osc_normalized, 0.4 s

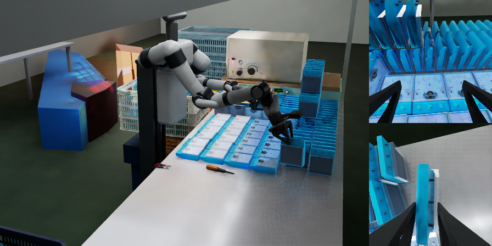R 673 -130 172, 57 4 -82, -7 -99 -10, 31. L 442 303 166, 93 9 -36, 9 -100 0, 89. Base. Camera 1060 -1746 835, -45 82 -34, 88 48 0

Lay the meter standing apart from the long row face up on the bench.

[-0.156, -0.245, -0.035, -0.167, -0.133, 0.330, 1.00, 0.000, 0.000, 0.000, 0.000, 0.000, 0.000, -0.98, 0.000, 0.000, 0.000]
